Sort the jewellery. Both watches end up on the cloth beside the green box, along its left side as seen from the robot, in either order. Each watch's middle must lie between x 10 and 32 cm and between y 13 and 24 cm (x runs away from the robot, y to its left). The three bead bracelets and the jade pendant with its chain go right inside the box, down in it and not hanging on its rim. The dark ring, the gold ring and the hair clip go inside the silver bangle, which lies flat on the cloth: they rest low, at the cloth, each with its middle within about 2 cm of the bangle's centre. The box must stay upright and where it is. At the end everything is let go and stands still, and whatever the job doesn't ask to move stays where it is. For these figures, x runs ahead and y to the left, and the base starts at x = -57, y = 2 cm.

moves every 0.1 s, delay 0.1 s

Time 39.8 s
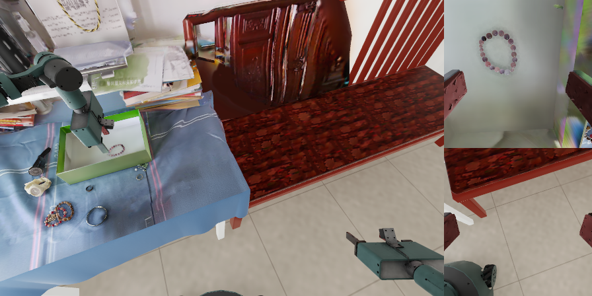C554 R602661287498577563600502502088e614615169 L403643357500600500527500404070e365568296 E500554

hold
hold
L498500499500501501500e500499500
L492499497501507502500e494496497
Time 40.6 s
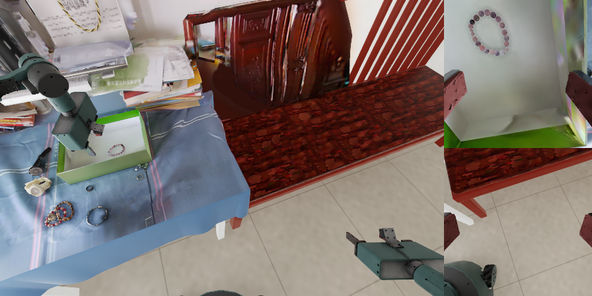C555 R602661287498577563600502501088e614615169 L397642352496600503502503400070e357564291 E500554

L474502469499531504500e471488477
L477503463499532503500e470488473
L481504458498532502500e471490471
L486505454497531501500e473492470
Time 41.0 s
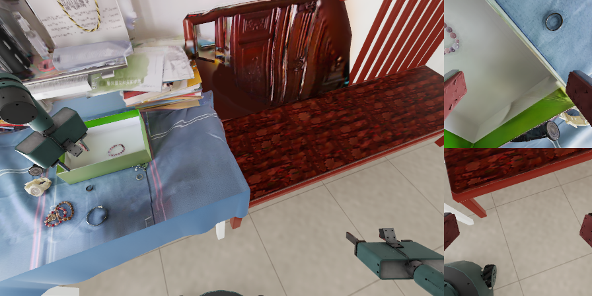C555 R602661287498577563600502501088e614615169 L387643337492600504454500411070e344559281 E500554

L492505452496530499500e476494470
L497505453496528497500e479496471
L501504457497524496500e482498473
L504502464498519496500e486499477
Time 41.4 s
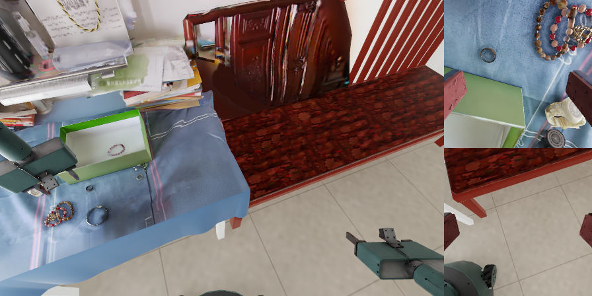C555 R602661287498577563600502501088e614615169 L384645317496600501419497441070e334557269 E500554

L505501473498514497500e491500484
L503501485499508498500e495500491
L501501495e498500496
hold
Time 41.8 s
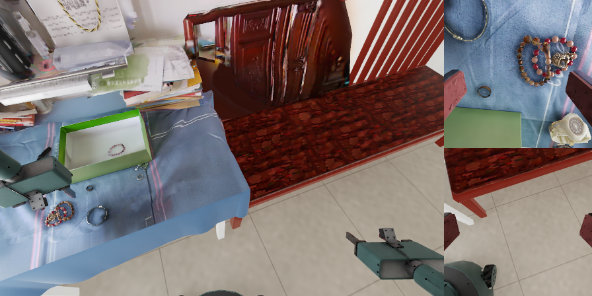C555 R602661287498577563600502501088e614615169 L386646307500600500410499457070e330557263 E500554

hold
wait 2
L499513501e501506501
L497539501500497500500e502518503
L497544498500496500500e503520503
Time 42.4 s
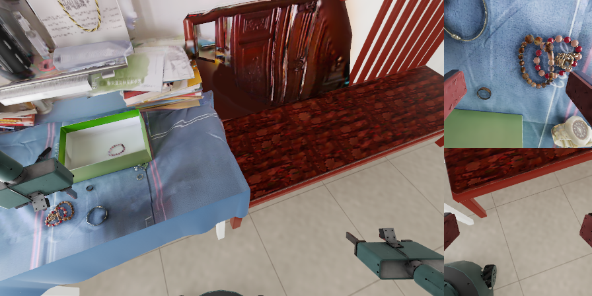C555 R602661287498577563600502501088e614615169 L385651307500600500410500456070e330558263 E500554

L499522496e502510502
L500505498
hold
hold
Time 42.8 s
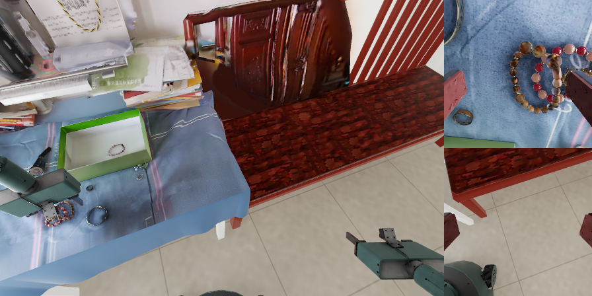C555 R602661287498577563600502501088e614615169 L384659306500600500411500454070e331563263 E500554

hold
L500501500499500500460
L500501500499500500460
L500502500500500500460
L500504500500500500477
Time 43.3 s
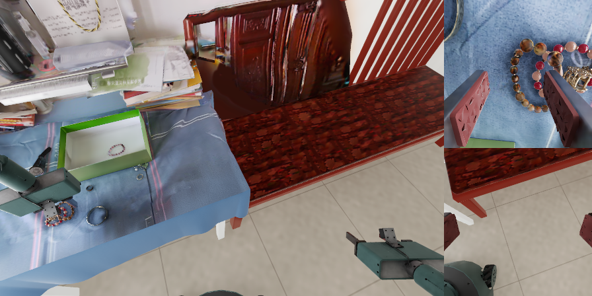C555 R602661287498577563600502501088e614615169 L384660307500600500411500454030e331563263 E500554

L500505500500500500490
L500504500
L500504500
L500505500
